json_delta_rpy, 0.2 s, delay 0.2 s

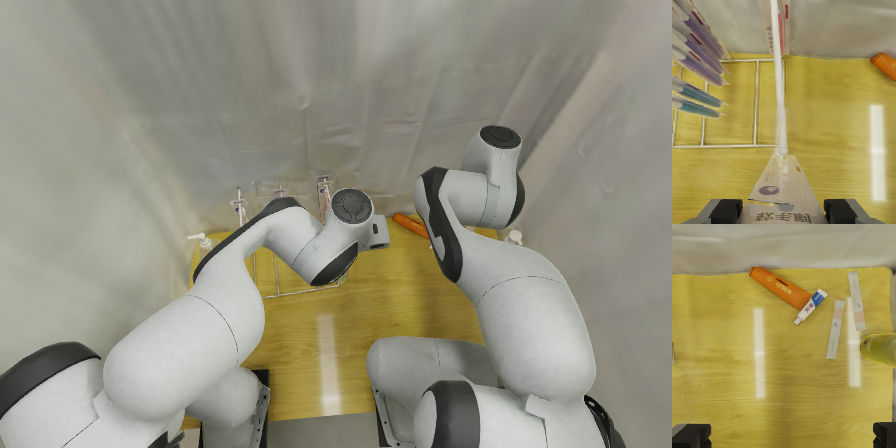R 329 -348 347, -2 0 -100, 3 -100 0, 78. L 274 -74 316, 15 3 -99, 9 -100 -2, 41. Camera -91 -42 1126, 48 -2 -88, -5 -100 -1

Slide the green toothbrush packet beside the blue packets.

{"left": {"position": {"x": -2.7, "y": 20.8, "z": 0.4}, "rotation": {"roll": 0.0, "pitch": 0.0, "yaw": 0.1}, "grip": 0.46}}
